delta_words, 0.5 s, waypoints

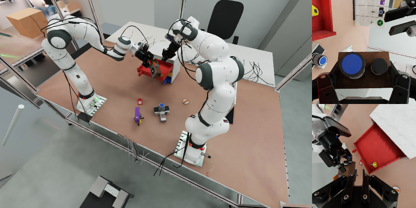R 65 662 932, -55 83 -8, 74 53 42, 24. L -13 690 898, 79 38 -49, 37 -92 -11, 73. Camera 1069, 0 81 59, 100 0 0

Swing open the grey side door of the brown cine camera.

R left 45 up 67 near 79 tipaway 5 cw 9 tipright 9 open 1 L right 0 close 40
